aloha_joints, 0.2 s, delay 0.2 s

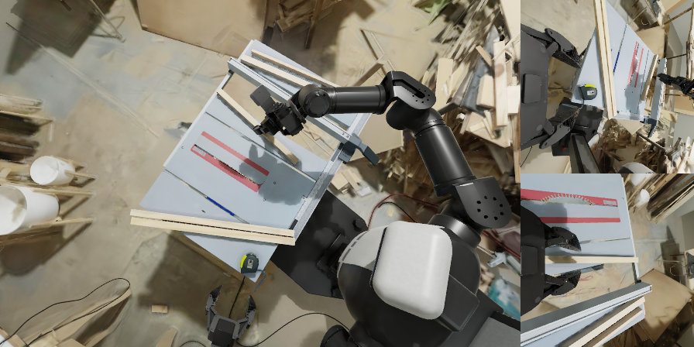R joints -83 -37 81 -79 -134 39 -63, 609 -166 83, 44 -2 -90, -5 -100 0, 50. L joints 48 52 61 -138 23 40 -79, 285 343 144, 26 -59 -76, -92 -39 0, 92. Camera 389 102 1023, 10 -12 -99, -76 -65 0
[0.844, 0.906, 1.061, -2.412, 0.406, 0.701, -1.384, 1.00, -1.453, -0.644, 1.422, -1.383, -2.346, 0.676, -1.108, 0.54]

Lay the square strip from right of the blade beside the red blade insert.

[0.844, 0.906, 1.061, -2.412, 0.406, 0.701, -1.384, 1.00, -1.409, -0.565, 1.464, -1.245, -2.239, 0.662, -0.980, 0.54]
